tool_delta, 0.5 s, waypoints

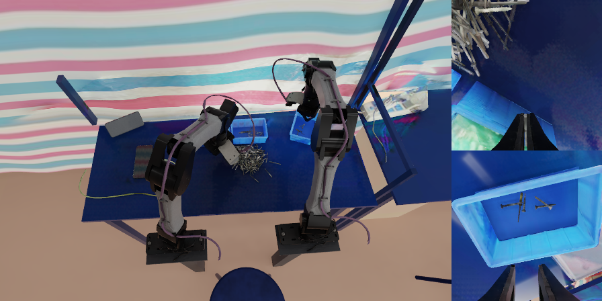R 304 857 613, 13 99 -3, 53 -4 85, 17. L -49 897 499, -4 99 14, -73 6 -68, 2. Camera 973, -2 88 48, 100 2 0

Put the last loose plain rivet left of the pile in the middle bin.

R500500500500500500501 L497501482503499500498
